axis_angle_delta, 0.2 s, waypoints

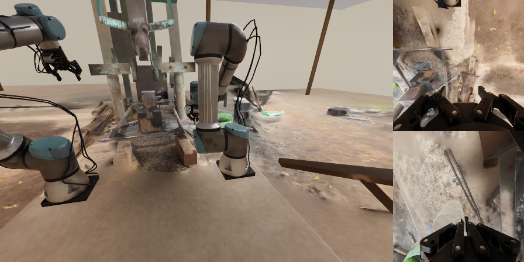R 496 -278 99, 22 -3 -98, 17 99 0, 6. L 374 437 443, 47 1 -88, -1 100 0, 88. Camera -621 -60 501, 91 -18 -38, -20 -98 -1

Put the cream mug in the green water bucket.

right position: 1.7 -1.3 4.3; rotation: -0.03 -1.00 0.06 0.3; gripper: 0.0
